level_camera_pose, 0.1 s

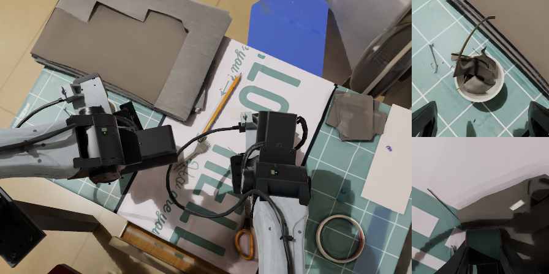R 91 800 132, -3 96 26, 99 0 10, 23. L -179 736 201, -22 82 53, 92 0 38, 74. Camera 826, 0 97 23, 100 0 0
R523700283497596526599500510023 L455684300478582553592500538074

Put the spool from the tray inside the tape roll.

R523699283497596526599500510018 L455684300478581554592500538074
